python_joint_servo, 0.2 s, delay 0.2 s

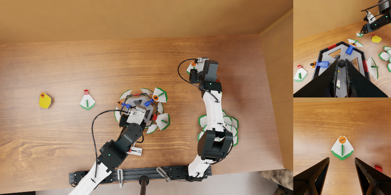R joints -8 125 96 -32 -3 -6, 524 -320 74, 50 -2 -87, -4 -100 0, 60. L joints -45 80 69 -29 -15 -13, 323 -4 251, 72 -31 -62, -41 -91 -1, 16. Camera 271 -28 1115, 12 -2 -99, -4 -100 1
right.servo_j([-0.142, 2.180, 1.670, -0.566, -0.052, -0.106])
right.gripper.move(0.060)
left.servo_j([-0.793, 1.393, 1.207, -0.511, -0.268, -0.222])
left.gripper.move(0.016)

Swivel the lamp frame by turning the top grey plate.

left.servo_j([-0.809, 1.422, 1.230, -0.541, -0.325, -0.291])
left.gripper.move(0.000)
